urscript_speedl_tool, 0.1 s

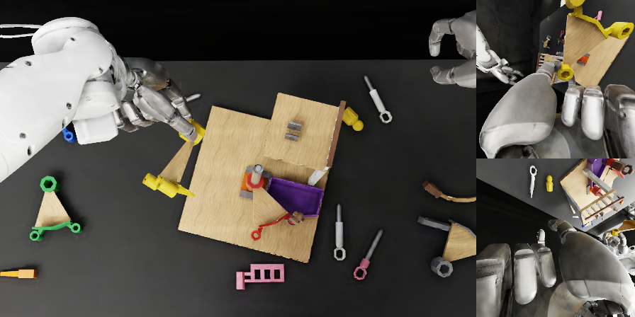R 308 780 316, -26 97 2, -8 0 -100, 19, tips -47 -80 194, -43 -106 194, -26 -77 96, -8 -80 90, 10 -86 79. L -73 765 199, 57 57 -60, -24 81 54, 27, tips -47 78 193, -46 115 194, -25 79 99, -6 81 93, 14 87 84. Camera 1030, 0 98 20, 100 0 0

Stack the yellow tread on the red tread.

speedl(in_tool([0.000, 0.000, 0.000, 0.00, 0.00, 0.00]), a=5) # right
rq_move(202) # right
set_thumb([0.000, 0.000, 0.000]) # right
set_index([0.000, 0.000, 0.000]) # right
set_middle([0.000, 0.000, 0.000]) # right
set_ring([0.000, 0.000, 0.000]) # right
set_little([0.000, 0.000, 0.000]) # right
speedl(in_tool([-0.040, -0.024, 0.053, 0.20, -0.08, 0.21]), a=5) # left
rq_move(255) # left
set_thumb([0.000, 0.000, 0.000]) # left
set_index([0.000, 0.000, 0.000]) # left
set_middle([0.000, 0.000, 0.000]) # left
set_ring([0.000, 0.000, 0.000]) # left
set_little([0.000, 0.000, 0.000]) # left
